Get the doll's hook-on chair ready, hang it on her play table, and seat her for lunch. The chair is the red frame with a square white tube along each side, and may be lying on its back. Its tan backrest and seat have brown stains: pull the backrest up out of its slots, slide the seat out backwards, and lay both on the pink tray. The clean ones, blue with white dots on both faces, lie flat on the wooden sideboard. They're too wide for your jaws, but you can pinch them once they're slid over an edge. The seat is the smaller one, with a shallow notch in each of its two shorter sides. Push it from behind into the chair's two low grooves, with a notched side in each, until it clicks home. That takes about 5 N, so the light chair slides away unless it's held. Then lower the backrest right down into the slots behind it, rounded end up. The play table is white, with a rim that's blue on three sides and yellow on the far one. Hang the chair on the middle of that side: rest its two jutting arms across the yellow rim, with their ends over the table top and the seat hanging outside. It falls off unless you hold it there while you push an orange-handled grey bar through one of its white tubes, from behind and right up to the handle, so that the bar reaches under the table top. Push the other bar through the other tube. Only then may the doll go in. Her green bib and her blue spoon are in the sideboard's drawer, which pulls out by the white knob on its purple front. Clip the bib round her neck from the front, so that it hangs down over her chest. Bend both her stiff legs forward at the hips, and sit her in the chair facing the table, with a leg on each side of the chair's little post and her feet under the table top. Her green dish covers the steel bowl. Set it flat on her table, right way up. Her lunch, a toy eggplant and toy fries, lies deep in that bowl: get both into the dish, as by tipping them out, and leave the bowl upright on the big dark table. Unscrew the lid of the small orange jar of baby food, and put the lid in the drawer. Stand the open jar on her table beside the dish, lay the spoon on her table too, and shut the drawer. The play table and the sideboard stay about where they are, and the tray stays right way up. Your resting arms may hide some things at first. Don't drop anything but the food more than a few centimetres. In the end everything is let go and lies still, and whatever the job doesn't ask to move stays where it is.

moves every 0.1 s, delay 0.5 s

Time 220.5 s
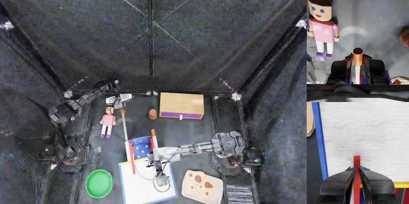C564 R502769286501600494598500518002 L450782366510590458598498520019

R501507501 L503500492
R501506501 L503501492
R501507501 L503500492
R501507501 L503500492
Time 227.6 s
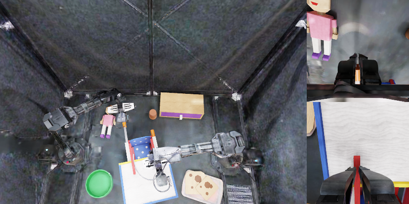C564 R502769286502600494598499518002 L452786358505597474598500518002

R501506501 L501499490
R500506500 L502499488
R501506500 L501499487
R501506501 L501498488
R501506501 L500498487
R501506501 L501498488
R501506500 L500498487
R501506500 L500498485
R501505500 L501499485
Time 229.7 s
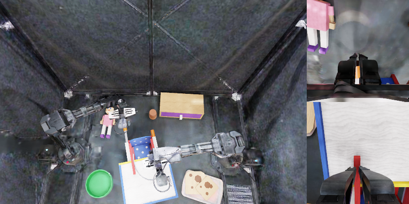C564 R502769286502600495598499518002 L454786349505597475598500518002

R500507500 L501499486
R500508501 L500499486
R500507500 L500499487
R501508501 L500499487
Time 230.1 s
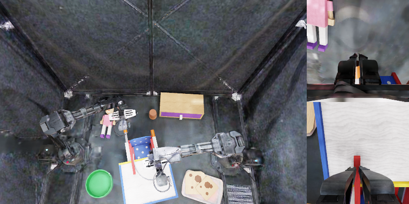C564 R502769286502600495598499518002 L454786347505597475598500518002

R501507501 L500499486
R501508501 L500499487
R501507500 L499499486
R501508500 L500499486
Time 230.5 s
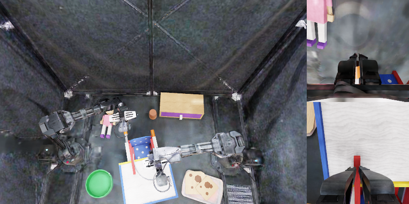C564 R502769286502600495598499518002 L455786344505597475598500518002

R501507501 L500499488
R501507501 L500499487
R501508501 L499499487
R501508500 L499499487
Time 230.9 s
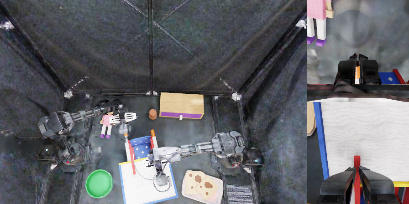C564 R502769286502600495598499518002 L455786342505597475598500518002

R501508500 L500499487
R501507501 L500499487
R501507501 L499500487
R500507500 L499500487
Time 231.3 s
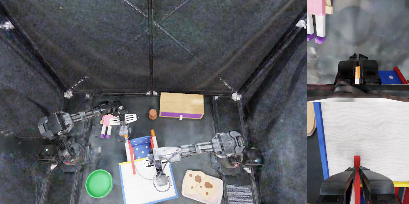C564 R502769286502600495598499518002 L456785339504597475598500518002

R501507500 L500500487
R500506501 L499499487
R500506501 L499500487
R501506500 L499499486
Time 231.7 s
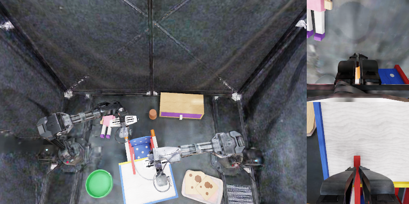C564 R502769286502600494598499518002 L456785337505597475598500518002

R500506501 L499500488
R500506501 L499499487
R500507500 L499499487
R501506500 L499500488
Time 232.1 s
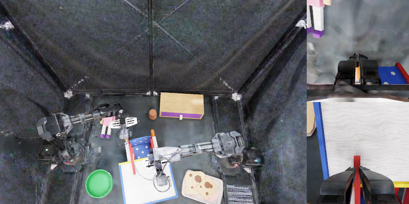C564 R502769286502600494598499518002 L457785335505597475598500518002

R500506500 L499500490
R500507500 L498500492
R500506501 L498500492
R501506501 L498500492
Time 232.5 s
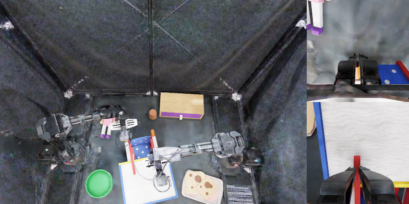C564 R502769286502600494598499518002 L457785332505597475598500518002

R500506500 L498500492
R500506500 L498500492
R500506500 L498500492
R500505501 L498500492
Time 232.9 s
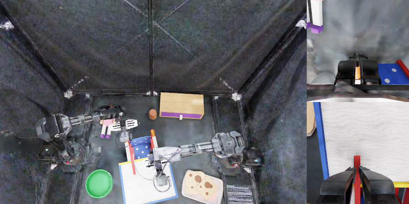C564 R502769286502600494598499518002 L457785331505597475598500518002

R500505501 L498500492
R500505501 L498500492
R500506500 L498500492
R501506500 L498500492
R501505501 L498500492
R501506501 L498500492
R500505501 L498500492
R500505500 L498500492
R500505500 L499501493
R500506501 L500500494
R500505501 L500501494
R500506500 L500501493
R500493500 L499496502
R500481501 L498491510500500500500
R503471507502502499506 L489474510
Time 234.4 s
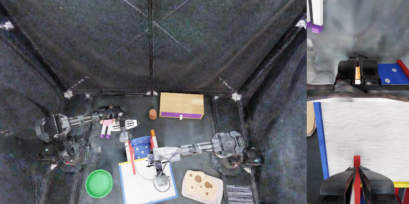C564 R502769286502600494598499518002 L457785331505597475598500519002

R505469513504504500506 L482458510
R515474535512509501520 L473469526501502498517
R524477553518513503518 L469489541501505499517
R530481566521515504526 L467510558501505500530
R533486569522515503517 L464523564501506501522
R532496567522513502509 L463531567500507501532
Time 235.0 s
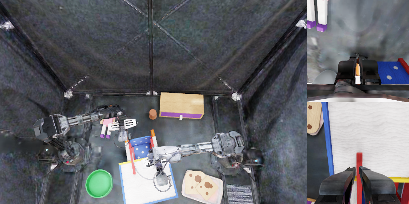C564 R503764287504600495598497519003 L455782331503597474598502518002

R532504565521511501500 L463534567500507501522
R529515560518508501500 L465532564500506501516
R528523557516506501500 L467529561501506501506
R526534553514503501500 L472523551501505501500
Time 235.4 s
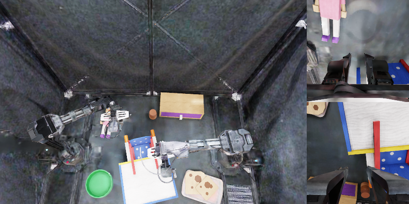C564 R512756304504599516600496503034 L444777344504597475599499510033

R525541551513501500500 L476519544501504501500
R524547550512500499500 L482514534501503501500
R523549549511499499500 L485511528501502501500
R522546545510499499500 L487509522
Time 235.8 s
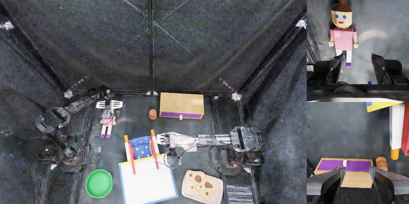C564 R524759325506592538600497490039 L433788365501596474600499500063

R520543540509499499500 L489507519500502501500
R516538533508499498500 L491504515
R515533527507498498500 L494502510
R511525521505499498500 L494501508
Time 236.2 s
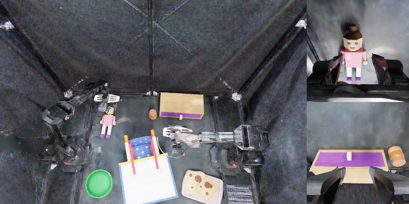C564 R532772339507587549599499489039 L427793377499596474600499494064

R509520517504499497500 L494501507
R508516513503499497500 L494500507
R507514511502499498500 L494501507
R505510507 L494500507
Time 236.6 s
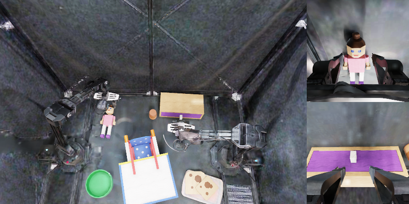C564 R540787354506580559599501489039 L425796382498596474600500492064

R504507505 L494500507
R504506503 L494501507
R503505503 L494501507
R503504503 L494501507
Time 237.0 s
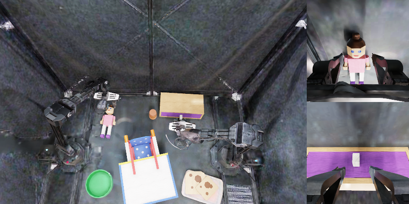C564 R542792358506578563599500490039 L425796382498596473600500491064

R503503502 L494501507
R502503502 L494501506
R502503502 L495500505
R502504501 L497500503
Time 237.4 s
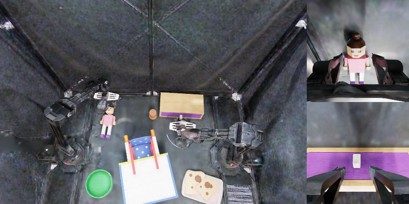C564 R542794360506577563600501491039 L425796382498596473600500491064

R502503502 L498500502
R502502501 L498500502
R502503501 L498500502
R502502501 L498500502
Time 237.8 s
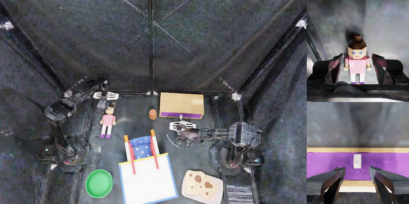C564 R543794360506577563600500490039 L424796383498596474600500492064

R502502502 L498501502
R502502501 L498500502
R502502502 L499500502
R502502501 L499500502
R502502502 L499500502
R502502501
R502502502 L498500501
R502502502
R502502502
R502502501
R502502501
R502502501
R501507505 L501507499
R501512510 L502513498
R501514512 L502518496
R502514512 L500521492
R501513510 L500521490
R501512509 L500521490
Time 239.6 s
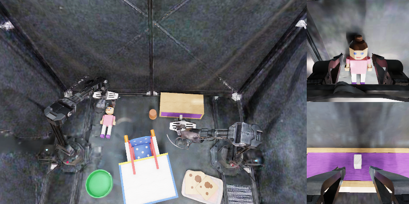C564 R543794360506577563600500490039 L424796383498596474600500492064

R501510508 L500519490
R501508506 L500518489
R501505504 L501515490
R500503501 L501513490
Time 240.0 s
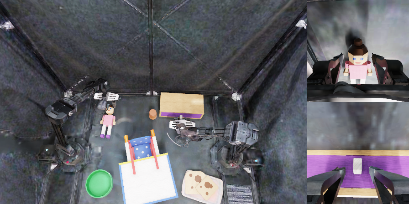C564 R543799364507577564600499490039 L424801384498597475600500493064

L501509492
L501505493
L501504493
L501503493
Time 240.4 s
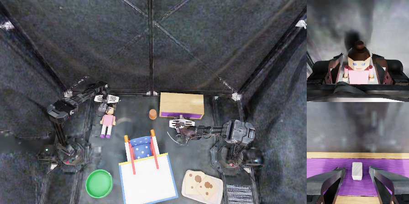C564 R543802366507577564600499490039 L423806383498597475600500493064

L501503492
L501503493
L501503493
L501503493
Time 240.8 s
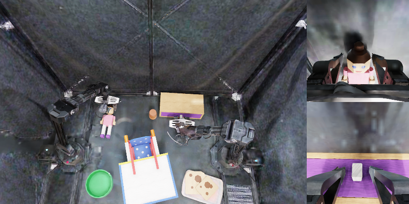C564 R543802367507577564600499490039 L424808382498597475600500493064

L501503493
L501503493
L501503493
L501502495
L500502495
L500502496
L500501497
L500501498
L501500498
L501500498
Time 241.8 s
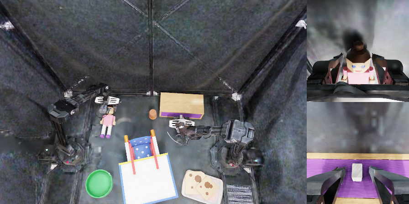C564 R543802367507577564600499490039 L424809381498597474600500492064

L500501498
L500501497
L500501498
L501500498
L500501498
L501500498
L501500498
R501498500 L501501498500501500460
R500495499 L500501497500501500460
R500496499501500500460 L500501498500500500460
R500496500501499500460 L500500498500500500460
R499496500501499501475 L499500498500500500460
R499496500501499501484 L500500498500500500460
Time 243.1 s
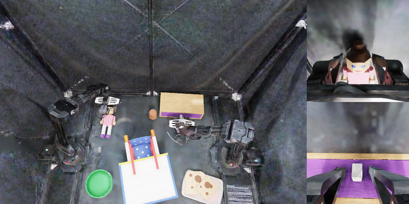C564 R543802367507577564600499490039 L424809381498597474600500492057

R499496500501499500484 L500501497
R499496500501499500484 L500500497
R499495500 L500500497
R500496500 L500501497
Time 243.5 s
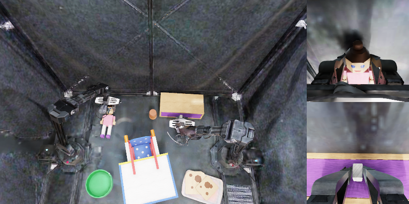C564 R544802366508577564599499490016 L424809381498597474600500492049

R500496500 L500500497
R499496500 L500500498
R500496500 L500500498
R500496500 L500500498
R499496500 L500500497
R500496500 L500500497
R500496500 L500501498
R500496500 L501500498
R499496500 L500500498
R499496500 L500501498
R499496500 L500501498
R500496500 L501500498
R499496500 L500500498
R500497500 L500500498
R499496500 L500500498
R500496500 L500500498
R500496500 L500500498
R499496500 L501501498
R499496500
R500496500
R500496500 L500500498
R499496500
R500496500 L500500498
R499496500
R500496500
R499496489 L500487499
R499497477 L500473499
R499497469 L502459496501499500490
R499498466 L505448495503497500490
R499498466 L510438487505493502490
R499498466 L513432479506490503490
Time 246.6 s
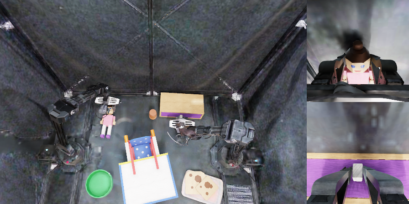C564 R544802366507577564599499490016 L424809381498597474600500492049

R499498466 L516428473507489504490
R499499466 L516427470507488504490
R500499472 L516429468507487504490
R500499477 L517431467507486503490
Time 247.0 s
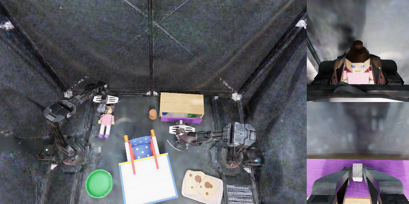C564 R543802356507577564600499490016 L424797377497596473600502495049

R500499483 L518441462506484502490
R500499487 L520450458505483501490
R501499493 L523464450504480499490
R501499497 L526473443504477498490
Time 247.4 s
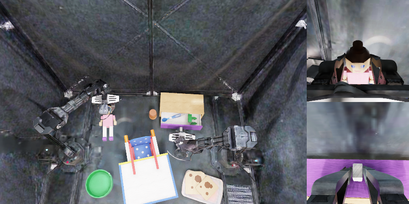C564 R542802345507576564600499490016 L428777369494597478599508508049

R501499498 L529486437503474496490
R501499498 L530497432501473495490
R501499498 L530504431501472494490
R501499498 L530505430501472494490
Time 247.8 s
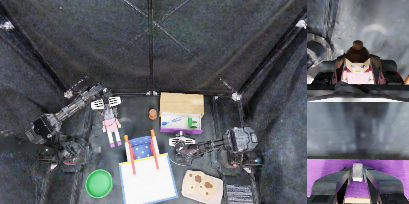C564 R542802339507576564600499491016 L434756352493598483594512533049

R501499498 L531505430501473494490
R501499498 L531505431501473494490
R501499499 L531505432501473494490
R500499498 L531506433501473494490
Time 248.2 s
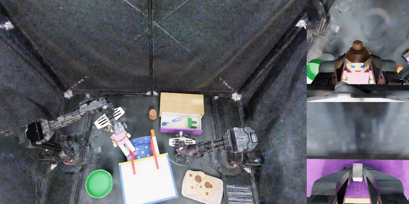C564 R542802339507576564600499491016 L442752332500599486580509560049

R500499498 L533506433501472494490
R500499498 L535503432502472493490
R500499498 L535502435502474493490
L534501437501475493490
